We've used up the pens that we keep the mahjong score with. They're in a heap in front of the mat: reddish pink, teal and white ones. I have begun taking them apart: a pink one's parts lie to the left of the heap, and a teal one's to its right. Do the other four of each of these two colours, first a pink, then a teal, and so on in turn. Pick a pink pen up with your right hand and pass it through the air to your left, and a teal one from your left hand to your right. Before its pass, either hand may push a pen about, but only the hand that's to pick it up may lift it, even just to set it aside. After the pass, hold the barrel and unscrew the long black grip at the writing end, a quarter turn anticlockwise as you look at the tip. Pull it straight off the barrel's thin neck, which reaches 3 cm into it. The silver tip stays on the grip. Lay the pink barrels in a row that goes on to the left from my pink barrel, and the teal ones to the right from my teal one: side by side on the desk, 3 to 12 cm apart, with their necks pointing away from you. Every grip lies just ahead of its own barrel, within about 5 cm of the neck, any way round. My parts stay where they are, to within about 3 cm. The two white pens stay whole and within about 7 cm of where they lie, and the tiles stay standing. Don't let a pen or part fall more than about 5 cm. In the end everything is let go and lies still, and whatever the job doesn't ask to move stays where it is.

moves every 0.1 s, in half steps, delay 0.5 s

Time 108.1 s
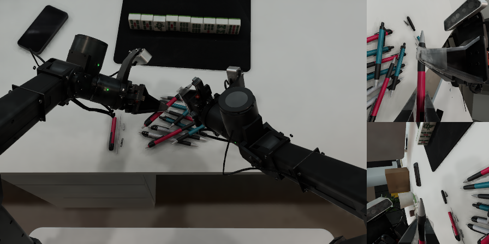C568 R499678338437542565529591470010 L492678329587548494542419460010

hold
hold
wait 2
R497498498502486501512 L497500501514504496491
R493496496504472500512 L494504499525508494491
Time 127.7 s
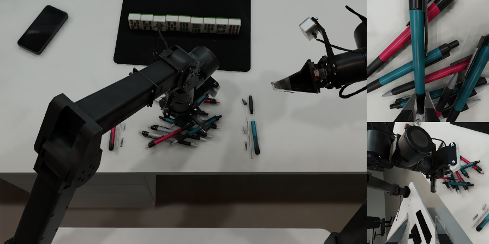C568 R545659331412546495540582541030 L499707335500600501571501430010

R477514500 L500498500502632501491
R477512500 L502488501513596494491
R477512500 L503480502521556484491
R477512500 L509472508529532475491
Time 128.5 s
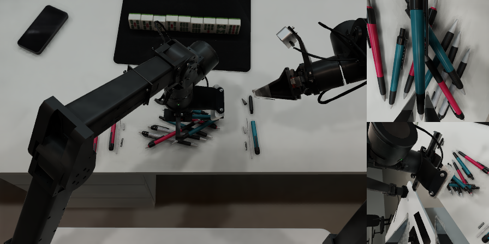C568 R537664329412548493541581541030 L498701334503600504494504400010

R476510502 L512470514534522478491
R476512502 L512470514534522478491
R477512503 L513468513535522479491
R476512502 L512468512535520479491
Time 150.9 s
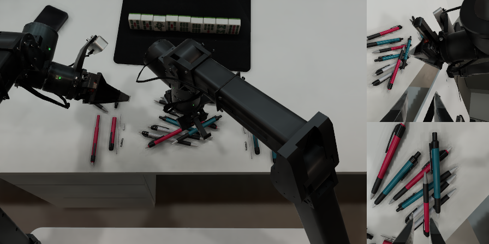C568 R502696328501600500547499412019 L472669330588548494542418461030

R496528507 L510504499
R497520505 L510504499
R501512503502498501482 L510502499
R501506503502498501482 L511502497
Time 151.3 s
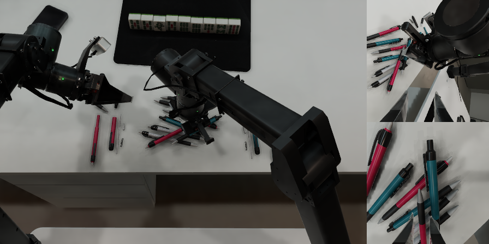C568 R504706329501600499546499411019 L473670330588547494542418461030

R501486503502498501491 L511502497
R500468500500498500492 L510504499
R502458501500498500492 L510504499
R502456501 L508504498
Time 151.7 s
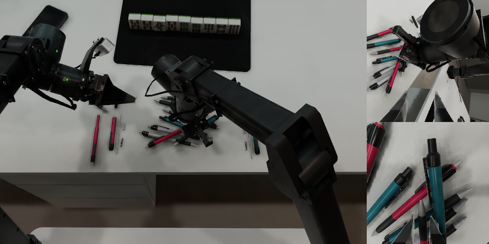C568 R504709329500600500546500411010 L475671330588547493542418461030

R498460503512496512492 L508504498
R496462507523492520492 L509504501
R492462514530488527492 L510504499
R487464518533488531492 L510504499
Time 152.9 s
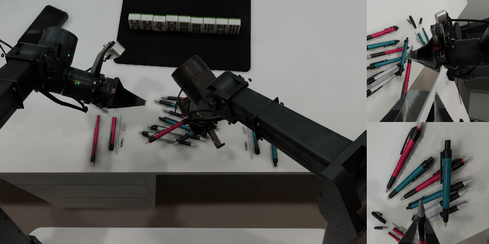C568 R504695330475593526549535420010 L480673329588547493541417461030

R482454522540490526492 L509508501
R484454523542490527492 L509508501
R484456523539492525492 L506508501
R484458523535494523492 L503506502
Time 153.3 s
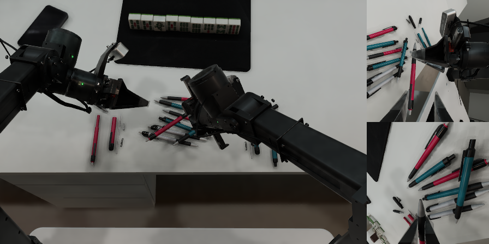C568 R503690331459582540547557432010 L482673329588546493541417462030

R485460521531494518492 L503506502
R487462518529494517492 L504506500
R490464517528496516492 L504506500
R490464517528496516492 L503506502
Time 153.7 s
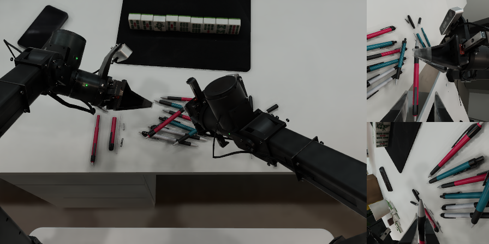C568 R502686333447566553540575448010 L483674329589546493540417462030

R490466517524496514492 L503506502
R491472511517496510492 L501506503
R493482508511498504492 L499506502
R495488504508498502492 L499504502
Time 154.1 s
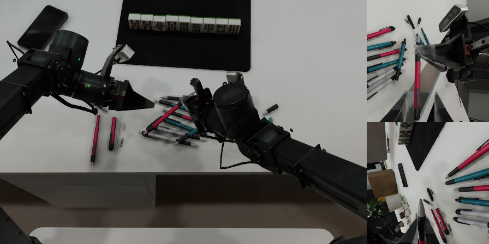C568 R500682336439551561533586461010 L484675329589546493540417462030

R497488505508498502492 L499504502
R497488505508500502492 L499504502
R497488505507500504492
R497490505
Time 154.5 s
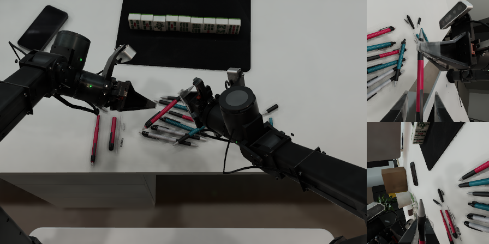C568 R500680337437545563530589467010 L485675329589546493540417462030

R498496503
hold
hold
hold
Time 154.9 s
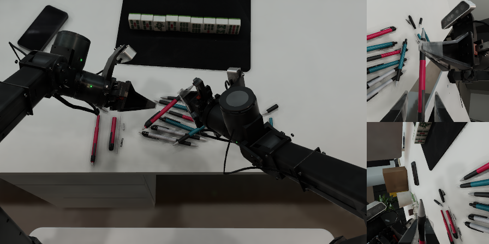C568 R499679337436543564529590469010 L485675329588547494542418461030

hold
hold
L523510500500500500493
L547518500500500500493
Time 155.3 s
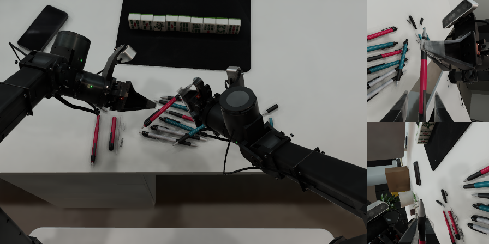C568 R499678338436542564529591470010 L485675329588548494542418461030

L539514500
L522510506498498499495
L513512505497498501495
L507510504497500501477
L504506500500500500480
L503500499499500497491
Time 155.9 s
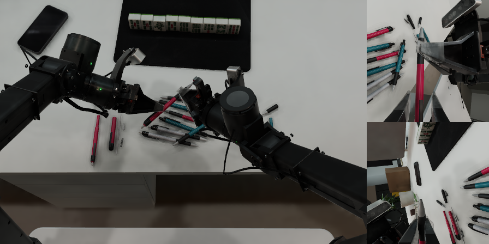C568 R499678338436542564529591470010 L491677328588547493541418460023

L503500499499500497491
L503498499498502499491
R500498500500500500514
R500498500500500500514
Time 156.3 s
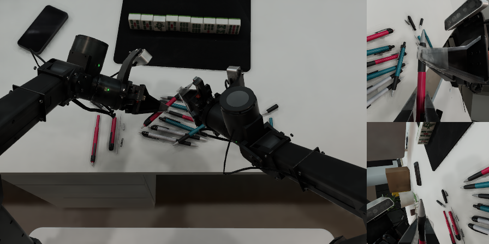C568 R499678338436542565529591470010 L492679329587549494543418461010

R500498500500498500511
R500498500
hold
hold
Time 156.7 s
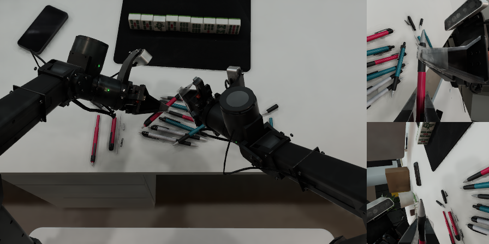C568 R499678338436542565529591470011 L492679329587549494543418462010

hold
R498498496503486499512 L496502500514504496491
R494496494505470499512 L493504500526508495491
R491494492506460497507 L490504501536510494491
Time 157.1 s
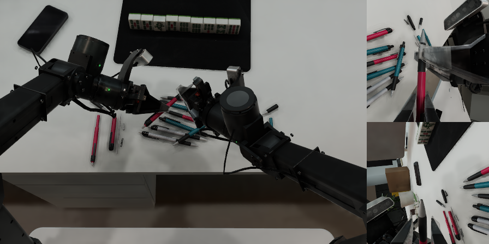C568 R499678338436542564529591470022 L492679329587548493542418462010

R491496492506460497500 L489500503539512493491
R491502488504460493500 L489500503541512494491
R489502484504458493500 L489502503541512494491
R489502484502458492500 L489502503542512492491
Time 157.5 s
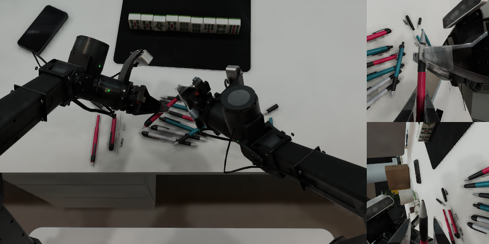C568 R498678337430541559531591474032 L492680328588547494540420456010

R491504483501458491500 L489502503542514492491
R491504481497458489500 L489502503542514492491
R492506479496460486500 L489500503544514493491
R493508477495460485500 L487500502544512493491
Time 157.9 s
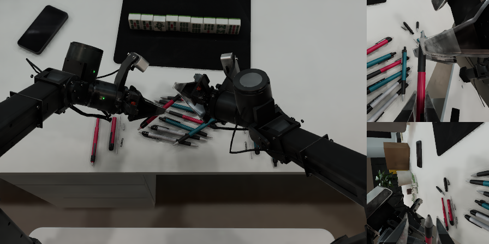C568 R498676337419540543538591486033 L490680328589545498533431436010

R494510475494462487500 L488500500544512493491
R495510474492462486500 L490502501542514492491
R494508471492464486500 L490502501542514492491
R497508477492476490500 L492500502528508496491
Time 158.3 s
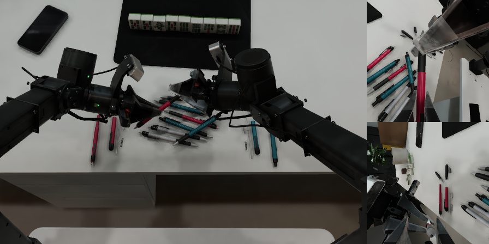C568 R496674335414545522545589497033 L488682328591541500524447419010

R498508476492478490500 L493504500525508496491
R495506476490474489500 L493504500531510495491
R494504478491478492500 L493504500525508496491
R498508480491488495500 L496502500514504496491
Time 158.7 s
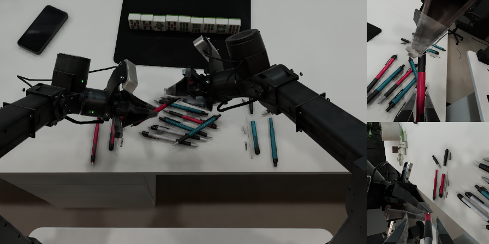C568 R494674333415553502553585506033 L486682328593537502515468406010

R501506487494496499500
R500502493
R500502493
R500502493
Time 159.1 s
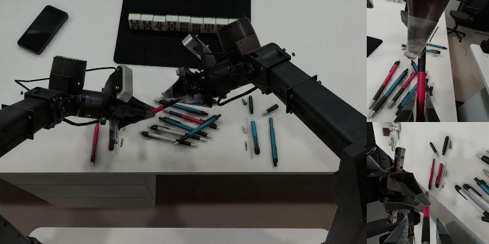C568 R493675331419558490557582510033 L485682328594534503509483402010

R500502493
R499504495
R499502497
hold
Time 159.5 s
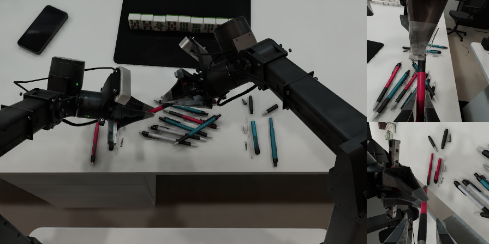C568 R493675330420558488557581510033 L485682328594533503509485402010

hold
hold
hold
R501500498500498500482
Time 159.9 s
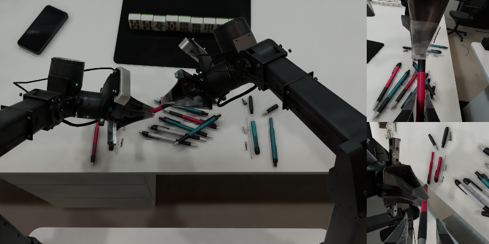C568 R493675329419558487557582510033 L485682328594533503509485402010

R500500496498498499482
R501498498500498500474
R500496500502498501483
R501498503503500499492
R501498503500500500492
R499498502500500500492
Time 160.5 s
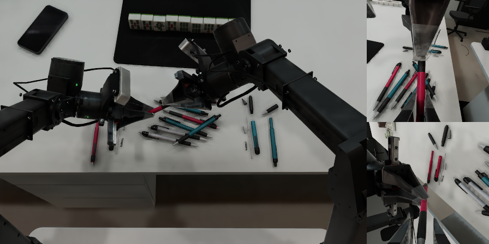C568 R493675329420558485557582509013 L485682328594533503509485402010

R500500500540474507492
R502500501578446513492
R500500500601430518492
R502498501607426519492
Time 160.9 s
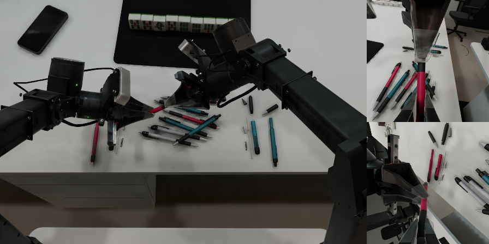C568 R493675329420558485557582509009 L485682328594533503509485402010

R500498500609424520492
R500498500609424520492
R500498500609424520492
R500496500609424520492
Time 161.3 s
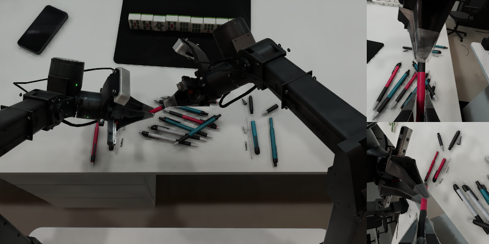C568 R494676329420558485540570559010 L485682328594533503509485402010

R516484500572452512492
R533474503532478505492
R553460505507494500492
R563452507
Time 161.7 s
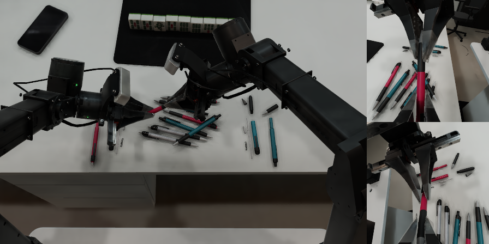C568 R494676329420558485501526597010 L484683328594533503509484402010

R544466500
R517484494
R499494490
R497494494
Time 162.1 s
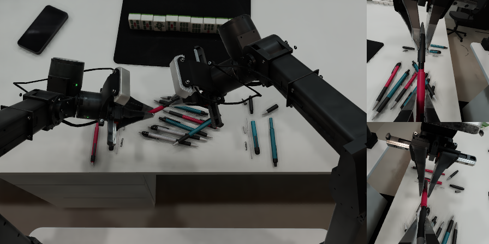C568 R498673330420558485479495598010 L485682328594533503509484402010

R498494496
R498494496
R499496497
hold
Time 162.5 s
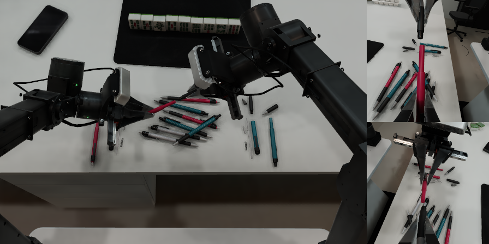C568 R505669332420559486479495598010 L485682328594533503509485402010

hold
hold
hold
hold
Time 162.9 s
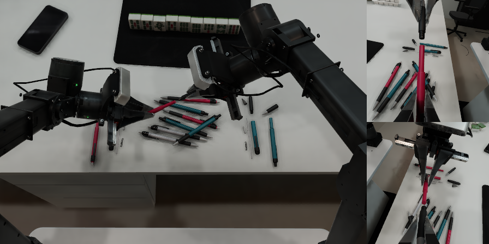C568 R504669331420558485479495598010 L485682328594533503509485402010

R487506502500504500492 L484506500494488510491
R476510505500508500492 L469514498486478520491
R465516508500512500492 L458518496480470526491
R467518513501514498492 L455522497478466526491
R469518517501516498492 L454522496479464525491
R470518515502516497492 L454522496480464523491
R469518514502516497492 L454522496481462521491
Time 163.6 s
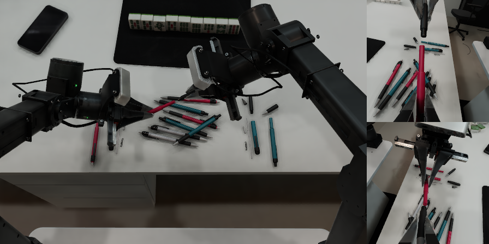C568 R501669331419557487480495598010 L482683328591540509517483403010

R468518516501516498492 L454522496481462521491
R469518517501516498492 L454522496483460520491
R468518518501516498492 L454522496483460520491
R467522517501516498492 L454520496484460519491
